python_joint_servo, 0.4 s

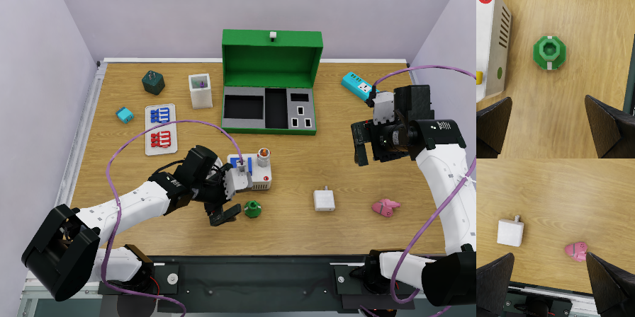R joints 3 69 71 -60 -5 -10, 268 -285 199, 51 10 -85, 23 -97 2, 81. L joints -40 72 36 -14 29 30, 186 66 69, 12 -73 -67, -98 -18 1, 82. Camera -172 50 947, 49 0 -87, 0 -100 0
right.servo_j([0.044, 1.213, 1.231, -1.044, -0.086, -0.176])
right.gripper.move(0.081)
left.servo_j([-0.705, 1.259, 0.628, -0.248, 0.503, 0.516])
left.gripper.move(0.082)

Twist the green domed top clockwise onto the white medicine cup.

right.servo_j([0.007, 1.195, 1.222, -0.993, -0.109, -0.150])
right.gripper.move(0.082)
left.servo_j([-0.707, 1.259, 0.629, -0.218, 0.535, 0.533])
